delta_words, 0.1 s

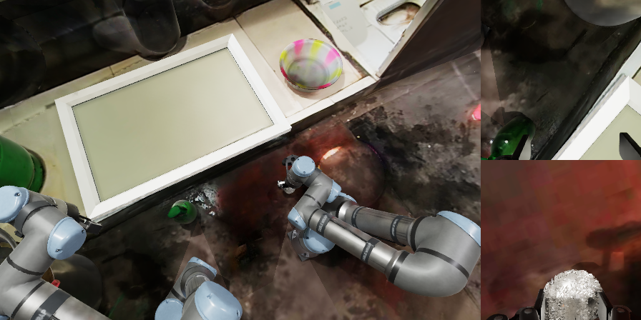R 233 1205 309, 0 100 0, 99 0 11, 51. L -482 845 102, 0 100 0, -91 0 42, 83. Camera 1263, 0 94 35, 100 0 0

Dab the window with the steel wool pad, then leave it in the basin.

R left 14 up 77 away 13 tipaway 0 close 41 L right 0
